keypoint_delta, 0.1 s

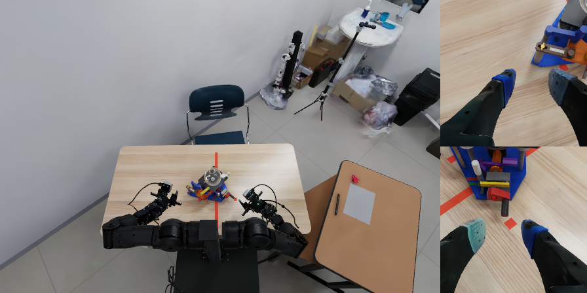R 111 1235 431, -61 56 56, 66 -2 75, 33. L -254 1151 440, 26 64 73, 94 0 -34, 33. Camera 1359, -1 85 53, 100 1 0

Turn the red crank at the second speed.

done
